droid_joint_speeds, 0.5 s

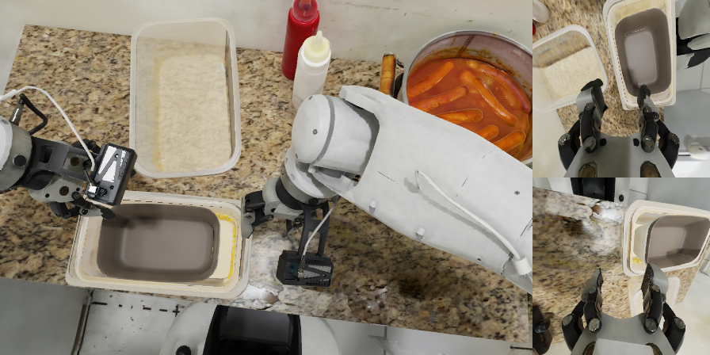R joints 51 -80 -48 -95 -88 -27 -56, 314 3 153, -35 31 -89, -8 93 35, 70. L joints 94 69 -82 -116 31 -44 34, 329 228 210, 1 -46 -89, -99 13 -8, 55. Camera 239 -9 771, 24 3 -97, 13 -99 0

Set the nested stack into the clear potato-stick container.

[-0.02, 0.22, -0.04, 0.04, -0.17, 0.11, -0.18, 0.42, 0.27, 0.56, -0.09, 0.14, -0.69, -0.15, -0.16, 0.53]
